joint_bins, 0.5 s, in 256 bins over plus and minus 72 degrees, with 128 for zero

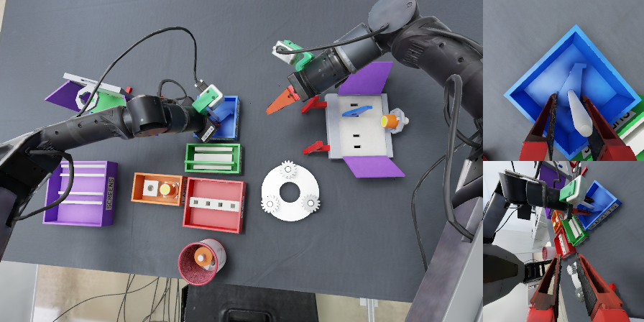R joints 26 147 -120 56 -80 -27, 469 -179 166, -36 81 -47, 43 -30 -85, 20. L joints -18 168 -96 34 65 -30, 494 -2 19, 24 -26 -94, -74 -67 0, 32. Camera 297 -210 676, 13 19 -97, 1 -98 -19

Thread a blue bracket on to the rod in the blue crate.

132 123 128 111 124 105 64 126 127 131 127 130 126 141
